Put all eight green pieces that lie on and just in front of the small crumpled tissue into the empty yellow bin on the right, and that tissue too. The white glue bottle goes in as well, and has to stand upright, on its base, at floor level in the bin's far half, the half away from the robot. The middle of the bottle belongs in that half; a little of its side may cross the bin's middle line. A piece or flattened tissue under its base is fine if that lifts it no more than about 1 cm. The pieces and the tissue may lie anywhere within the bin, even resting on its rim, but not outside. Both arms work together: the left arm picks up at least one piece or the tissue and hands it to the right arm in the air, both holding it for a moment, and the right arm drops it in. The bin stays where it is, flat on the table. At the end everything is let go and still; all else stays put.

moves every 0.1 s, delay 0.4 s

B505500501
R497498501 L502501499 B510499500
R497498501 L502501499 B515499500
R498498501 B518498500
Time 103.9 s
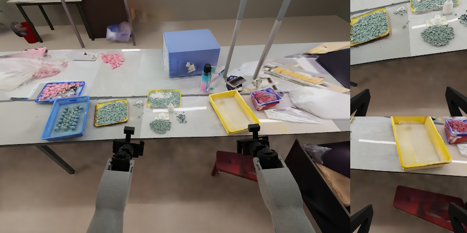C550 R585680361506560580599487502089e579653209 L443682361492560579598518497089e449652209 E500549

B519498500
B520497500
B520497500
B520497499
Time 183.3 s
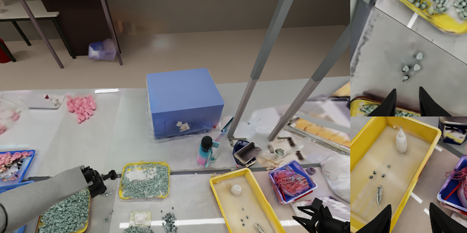C550 R616701286453572552574500567045e638610162 L397738322499600502553502415026e376604251 E500549

L496504504e504507498
L498504503e504508497
L499507499
L500508497
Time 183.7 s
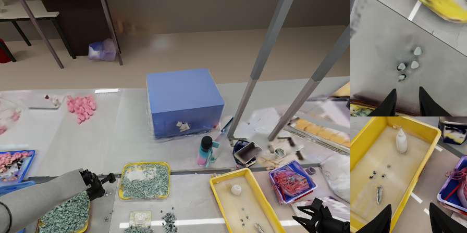C550 R619699290452572551573500568045e643608166 L397740321500600501554501416026e380604250 E500549

L500507500
L500505502
L500502502
hold
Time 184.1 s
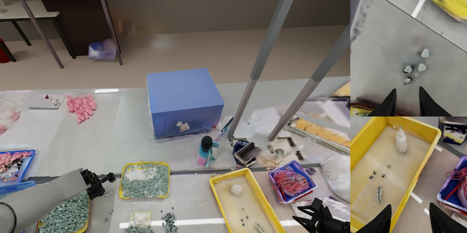C550 R619699290452572551573500568045e643608166 L396742322500600501554501416026e382606250 E500549

hold
L499498501
L499498501
hold
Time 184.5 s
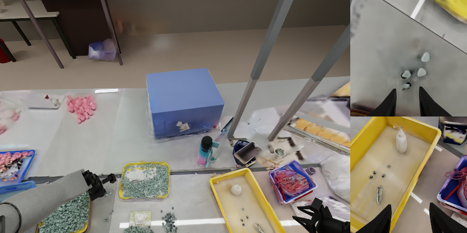C550 R619699290452572551573500568045e643608166 L396744322500600501554501416026e383608251 E500549

L500501501
L499502501
L499503500
L501504500
L502505500
L502505499
L502505498
L501504498
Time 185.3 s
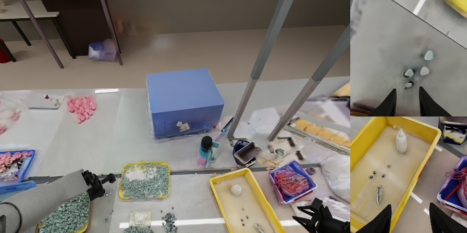C550 R619699290452572551573500568045e643608166 L395745322500600502554502416026e384608251 E500549

L501504498
L501504499
L502503499
L502503499
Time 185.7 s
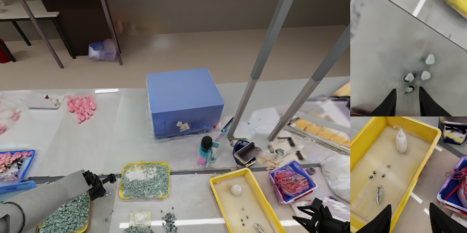C550 R619699290452572551573500568045e643608166 L395746323500600502554502416026e385609251 E500549

L502503497500501500480
L502504496500500500480
L501503496500500500491
L501502496
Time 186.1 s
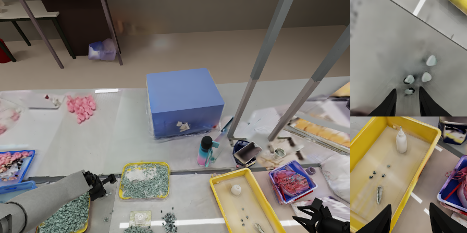C550 R619699290452572551573500568045e643608166 L395747323500600502554502416026e386610252 E500549

L501502496
L501502496
L500502496
L500502496
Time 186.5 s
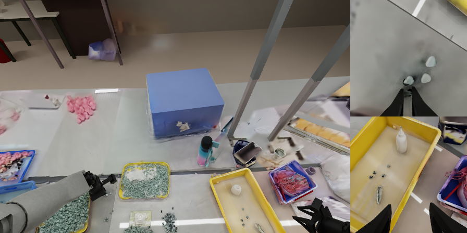C550 R619699290452572551573500568045e643608166 L396747323500600502554502416009e386610252 E500549

L500502496
L500502497
L500502497
L501502497
L502502497
L502502497
L501502497
L499498499
L496494501
L495483501
L497474502
L511464497
L526459492
L545467482502500498500
L553478476
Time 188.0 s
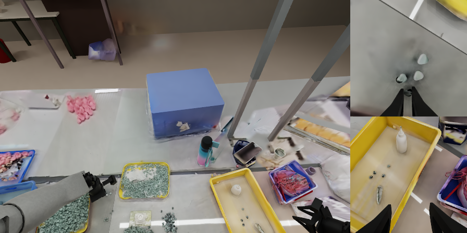C550 R619699290452572551573500568045e643608166 L397746320501600501553500415009e383608250 E500549

L562487474501500498500
L565491475500500497500
L568491490502501496500
L570490505503501495500e516522502
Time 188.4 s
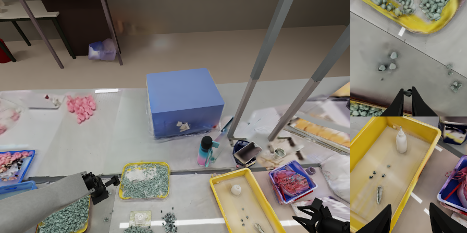C550 R619699290452572551573500568045e643608166 L408733315500600502554502416009e376601245 E500549

L573490512504500495500e522525506
L574492512504500495500
L574494505502501495500
L573493507502501495500
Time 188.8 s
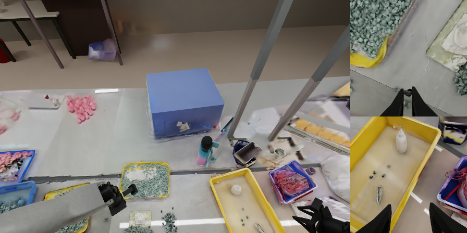C550 R619699290452572551573500568045e643608166 L433731305503600502554500416009e377605242 E500549

L573492508503500495500
L573491510504500495500
L574492505503500495500
L574492502502500495500e537522514
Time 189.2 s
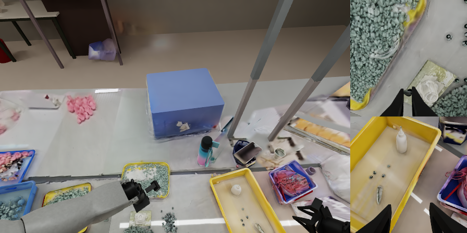C550 R619699290452572551573500568045e643608166 L461729308509599507554501416009e387615245 E500549

L574493499502501495500e538520514
L573492501503501495500
L571490504504500495500
L572491498503500495500
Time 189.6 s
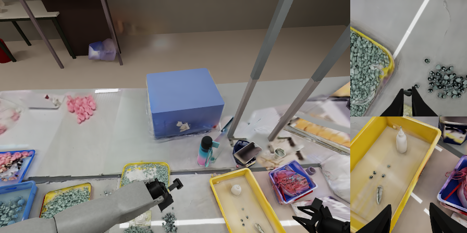C550 R619699290452572551573500568045e643608166 L485727310514598511554502416009e398625247 E500549

L572494490502500496500e545516509
L572495486502500496500e546514509
L573492491503501495500
L572490498504500495500
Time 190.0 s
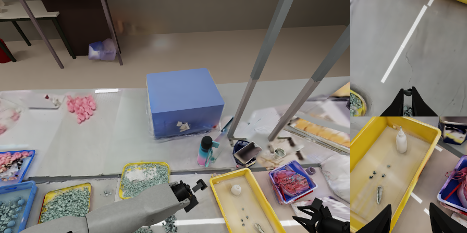C550 R619699290452572551573500568045e643608166 L516724309521596516554502416009e416634250 E500549

L571494495504500494500
L571498491504500494500e551507505
L561518489502500497500e553503507
L553533494
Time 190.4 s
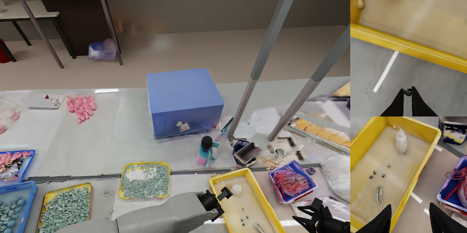C550 R619699290452572551573500568045e643608166 L543725301525595517554501416009e434641251 E500549

L535533506
L523528510
L510518509
L503509509
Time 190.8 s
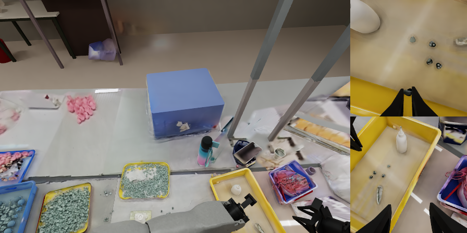C550 R619699290452572551573500568045e643608166 L569731294531593520554500416009e453645251 E500549

L502501509501500500511e503495510
L501498509501500500511e500495512
L497483512501500499508
L493472515
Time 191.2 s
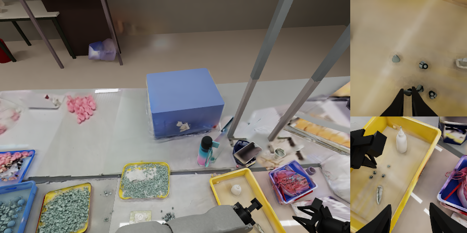C550 R619699290452572551573500568045e643608166 L576742294531593520554500416009e467645251 E500549

L477458515
L461451517
L439464520500499503508
L426479523499499506508e436482520
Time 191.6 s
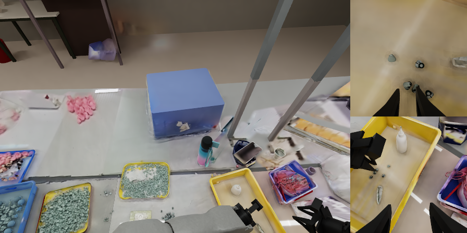C550 R619699290452572551573500568045e643608166 L577742293531593519554500416019e467644253 E500549

L419493524499499507505e437477522
L417497528499500506500
L418499528499499506500
L418500525499499506500
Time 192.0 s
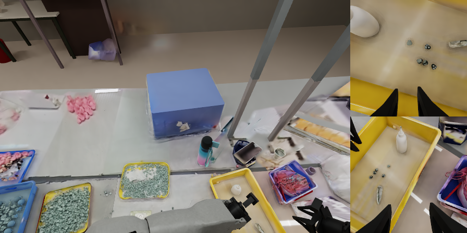C550 R619699290452572551573500568045e643608166 L564724295532593518554498416024e448642255 E500549

L421499522498499506500e448468514
L423499521498500506500e452466514
L425496527500499505500
L425494531501499505500
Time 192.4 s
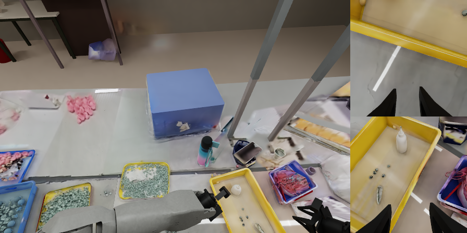C550 R619699290452572551573500568045e643608166 L534725301524596515554499416026e426634260 E500549

L424497526499499505500
L424498523499499505500
L425497524500499505500
L425496525500499505500
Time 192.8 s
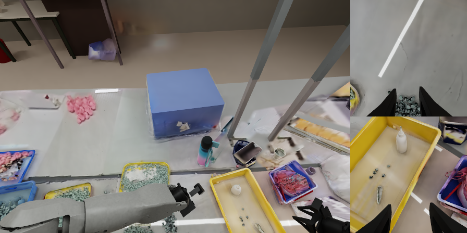C550 R619699290452572551573500568045e643608166 L505726305517598510554499416026e407623262 E500549

L424496526499499506500e473477491
L424496526499499506500e476481489
L424500523499499506500
L425505515498499505500
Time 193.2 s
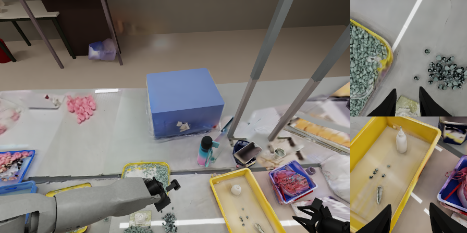C550 R619699290452572551573500568045e643608166 L478728309511599506553499415026e394612261 E500549

L426507518500499504500
L427507523501499503500e488495487
L430508524501499502500e493501486
L432514517501498502500
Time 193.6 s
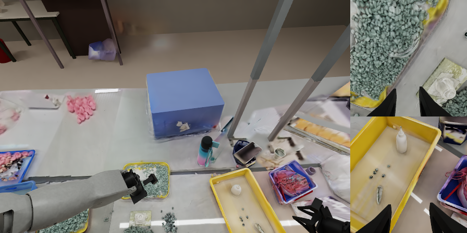C550 R619699290452572551573500568045e643608166 L449729315505600502553499415026e385605258 E500549

L448517501498499503500
L465511501
L485503509e502506496
L495500511e504508495
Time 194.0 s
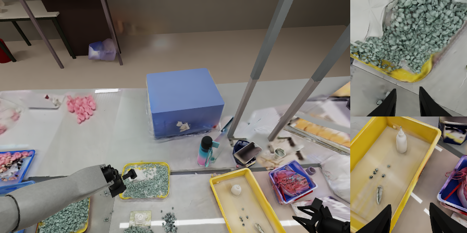C550 R619699290452572551573500568045e643608166 L422733323502600503553502415026e381603254 E500549

L499502508
L499507500
L499506502
L499504506
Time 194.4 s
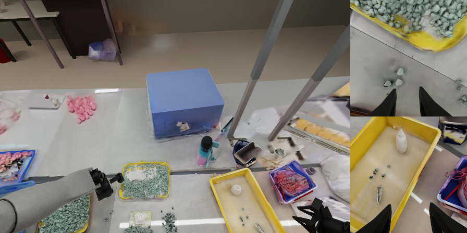C550 R619699290452572551573500568045e643608166 L407738322499600501554502416026e381604252 E500549

L500503507
L500504507
L501504507
L501503506
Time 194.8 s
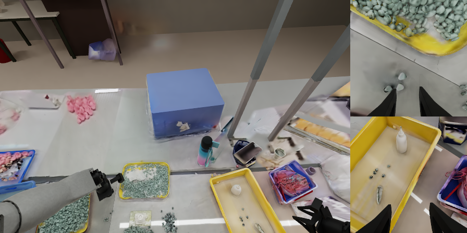C550 R619699290452572551573500568045e643608166 L407741321499600500554501416026e383606252 E500549

L502500506
L501498506
L500497506
L500497506
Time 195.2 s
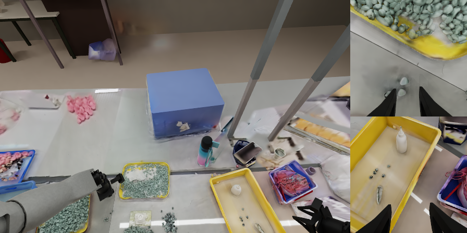C550 R619699290452572551573500568045e643608166 L407744322499600501554501416026e384608253 E500549

L500496506
L500497506
L500497506
L500498504
L500498502
L500499502
L500499502
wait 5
L500501500
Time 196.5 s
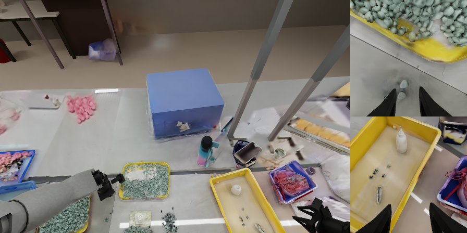C550 R619699290452572551573500568045e643608166 L407744322499600501554501416027e385609253 E500549

L500502501
L500503501
L499504500
L499503500
L500503500
L500504500
L500504499
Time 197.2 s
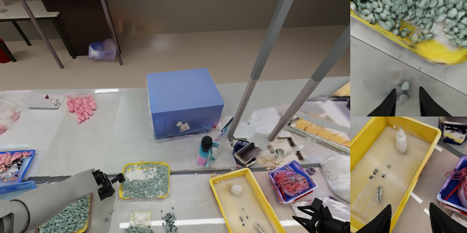C550 R619699290452572551573500568045e643608166 L407745323499600501554501416027e386609253 E500549

L500504499
L500504498
L499504498e502505496
L500503498e502505496
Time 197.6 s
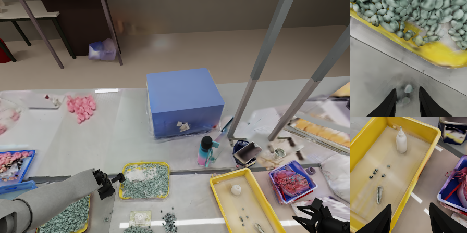C550 R619699290452572551573500568045e643608166 L407746324499600501554501416027e387610254 E500549

L500505495
L500505494
L500505494499500500480
L501505494499500500480
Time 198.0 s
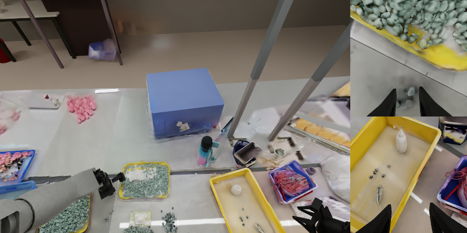C550 R619699290452572551573500568045e643608166 L407746325499600502554502416027e388611254 E500549

L501504494500500500491
L501503494
L500503494
L499504494
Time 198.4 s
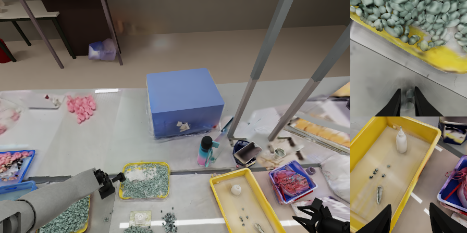C550 R619699290452572551573500568045e643608166 L407747325499600502554502416012e388612254 E500549

L499504494
L500503494
L500503494
L499503494
L499503495
L499503495
L500503495
L501503495
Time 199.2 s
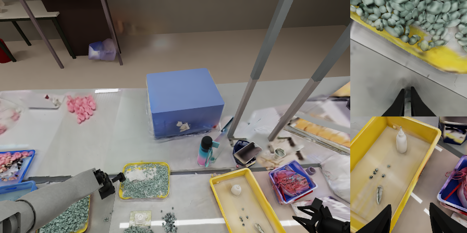C550 R619699290452572551573500568045e643608166 L407747325499600502554502416007e388611253 E500549

L501503495
L501503495
L501503495
L498499497
L496495498
L495484499
L496474500
L508464489
L520458480501499500500
L539467469501499498500
L547478464501499498500
L559489470501500497500
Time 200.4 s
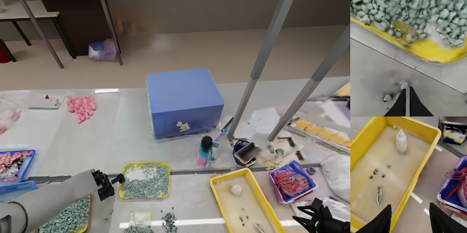C550 R619699290452572551573500568045e643608166 L408742321500600501553501415004e384608251 E500549

L569493482501501495500
L573493500502501495500
L575491510503500495500
L576490513504500494500
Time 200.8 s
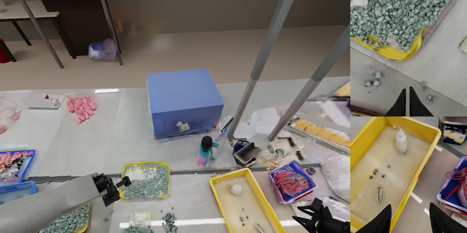C550 R619699290452572551573500568045e643608166 L423730311501600504554503416004e377603244 E500549

L575492509503501494500
L573495503502501496500
L573495501502500496500
L577494499502500494500
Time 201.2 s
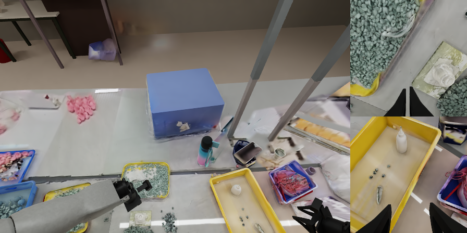C550 R619699290452572551573500568045e643608166 L451728310507600507555502416004e383611245 E500549

L576493498502501494500
L574494494502501495500
L574494491502500496500
L574495487502500496500e541521507
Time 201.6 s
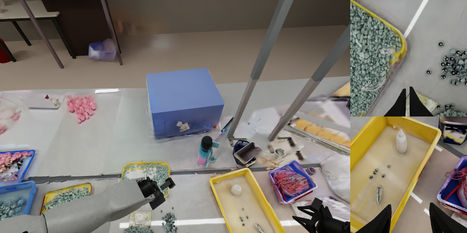C550 R619699290452572551573500568045e643608166 L479727311513599511554502416004e395621248 E500549

L574496483502500495500e541518508
L571495483502501495500
L570491489503500495500
L570493482502500495500
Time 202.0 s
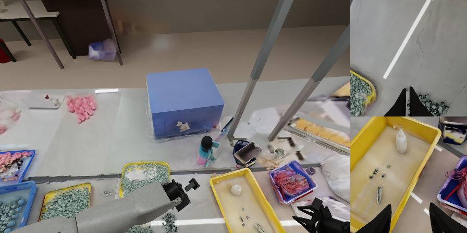C550 R619699290452572551573500568045e643608166 L507725309519597515555502416004e410632249 E500549

L571495476502500496500e546515499
L571499472502501495500e547512501
L571499477502501494500
L561514488503500496500
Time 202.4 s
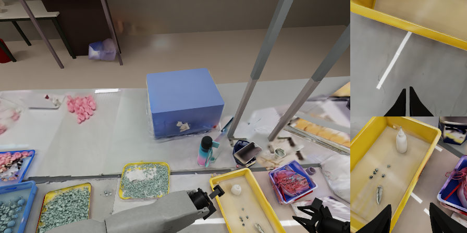C550 R619699290452572551573500568045e643608166 L535723302524595518555502416004e427639250 E500549

L553532489
L535538491e545501506
L523535495e534498507
L509522504
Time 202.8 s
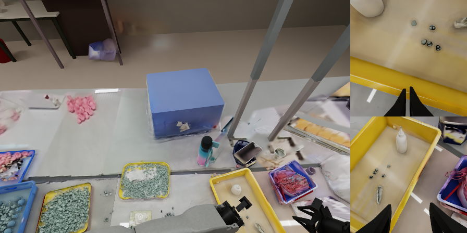C550 R619699290452572551573500568045e643608166 L562725291531593520554500416004e445645248 E500549

L503509516
L501501513502499500516
L501498508501500500516
L496486506501500500509
